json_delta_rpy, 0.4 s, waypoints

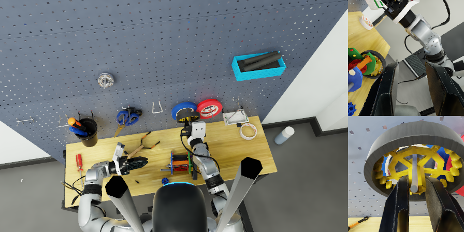R 425 -68 213, 97 19 -18, 16 -97 -16, 16. L 258 108 223, 18 -98 0, -57 -10 81, 29. Camera 6 17 1128, 43 -3 -90, -4 -100 1

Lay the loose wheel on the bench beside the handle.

{"right": {"position": {"x": -23.4, "y": -1.8, "z": 4.0}, "rotation": {"roll": -0.3, "pitch": 6.7, "yaw": -0.1}, "grip": 0.00}, "left": {"position": {"x": 0.0, "y": 0.0, "z": -0.1}, "rotation": {"roll": 0.1, "pitch": -0.1, "yaw": 0.0}, "grip": 0.36}}
